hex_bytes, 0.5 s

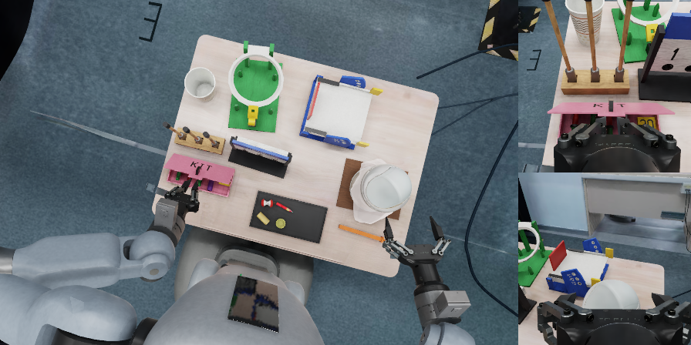R 354 862 -65, -2 57 82, 100 1 1, 103. L -186 1023 22, 15 82 55, 97 0 -26, 16. Camera 1138, 0 100 5, 100 0 0

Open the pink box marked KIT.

8008008008008008000009A87FE909800800800D90
